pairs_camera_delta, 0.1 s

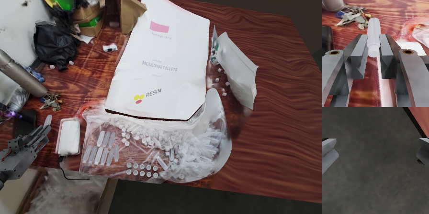R 317 415 386, -8 19 98, 74 -65 18, 83. L -457 86 544, -13 -50 86, 99 -4 13, 13. Camera 651, 9 -47 -88

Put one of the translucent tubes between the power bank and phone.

R: position x=-2 y=+1 z=+0 | L: position x=-40 y=-3 z=+22 rotation rx=+0.0 ry=-0.3 rz=-0.8 grip=-6
